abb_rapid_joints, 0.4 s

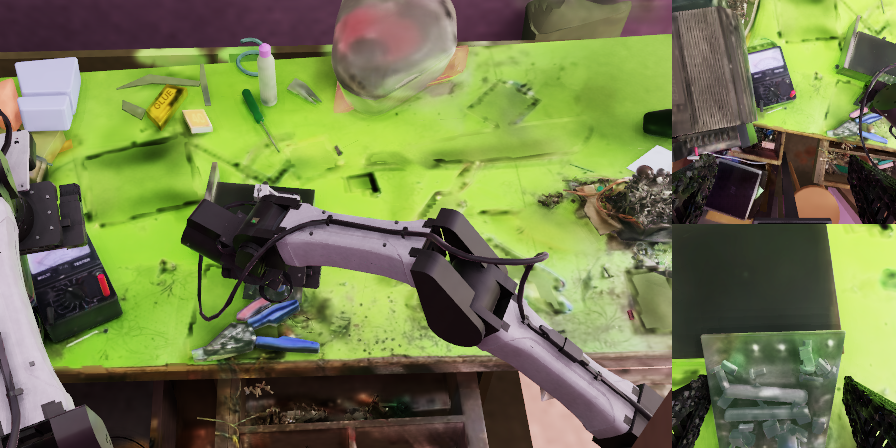R joints 54 150 132 -59 36 68, 397 80 42, 58 -19 -79, -32 -95 0, 94. L joints 13 77 98 -83 7 10, 279 356 314, 47 -1 -88, 1 -100 2, 94. Camera -331 129 1040, 61 -11 -78, -18 -98 0
T_ROB_R: MoveAbsJ [54.4,149.6,132.0,-59.0,35.6,68.2], vmax, fine, tool0;
T_ROB_R: g_MoveTo 93.5;
T_ROB_L: MoveAbsJ [13.2,77.4,97.7,-82.9,7.1,10.1], vmax, fine, tool0;
T_ROB_L: g_MoveTo 94.0;

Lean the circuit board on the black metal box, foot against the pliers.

T_ROB_R: MoveAbsJ [55.5,146.9,132.2,-60.8,35.7,69.0], vmax, fine, tool0;
T_ROB_R: g_MoveTo 94.0;
